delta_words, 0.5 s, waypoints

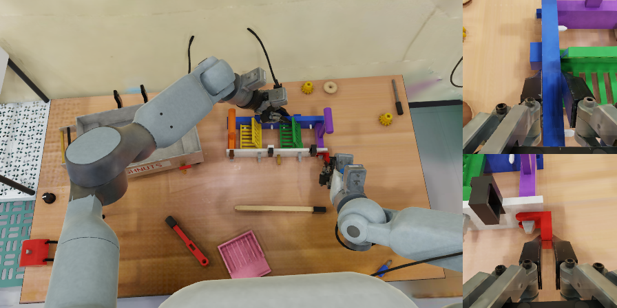R 275 942 362, 1 70 71, 100 0 -2, 10. L 167 916 489, 70 71 1, 1 0 -100, 16. Camera 965, 0 92 38, 100 0 0

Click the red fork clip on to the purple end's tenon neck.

R left 8 up 1 away 1 tipaway 0 close 10 L right 0 tipaway 0 close 16
